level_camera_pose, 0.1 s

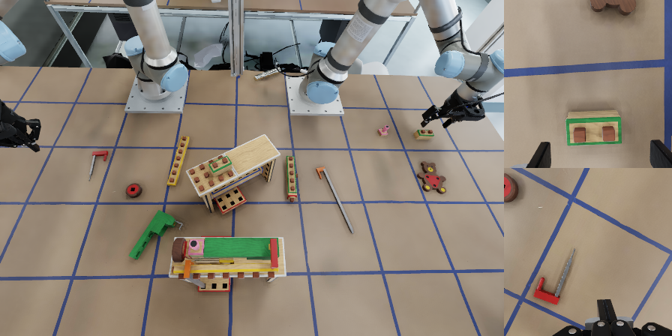R -618 601 401, 0 100 0, -86 0 -51, 0. L 785 731 639, 1 100 0, -100 1 3, 88. Camera 809, 4 87 50, 100 -4 0
R345650350500600500414500449000 L696683410501600500400501503088

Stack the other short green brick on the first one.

L697684410501600500400501502087
